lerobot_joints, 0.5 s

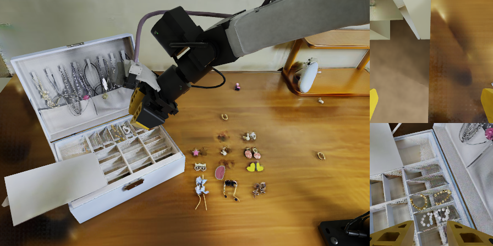R joints 49 116 83 -20 -36 -39, 251 41 98, -13 74 -65, 99 17 -1, 29. L joints 13 77 98 -84 7 12, 270 445 304, 46 -1 -89, 0 -100 1, 94. Camera -119 -15 453, 69 -10 -71, -9 -99 4
{"right_j1.pos": 49.0, "right_j2.pos": 116.5, "right_j3.pos": 82.8, "right_j4.pos": -20.5, "right_j5.pos": -35.6, "right_j6.pos": -38.6, "right_grip.pos": 31, "left_j1.pos": 13.4, "left_j2.pos": 76.6, "left_j3.pos": 97.5, "left_j4.pos": -84.5, "left_j5.pos": 6.9, "left_j6.pos": 11.8, "left_grip.pos": 100}

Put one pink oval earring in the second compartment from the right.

{"right_j1.pos": 49.2, "right_j2.pos": 110.2, "right_j3.pos": 81.3, "right_j4.pos": -30.9, "right_j5.pos": -27.1, "right_j6.pos": -17.1, "right_grip.pos": 30, "left_j1.pos": 13.4, "left_j2.pos": 76.6, "left_j3.pos": 97.5, "left_j4.pos": -84.5, "left_j5.pos": 6.9, "left_j6.pos": 11.8, "left_grip.pos": 100}
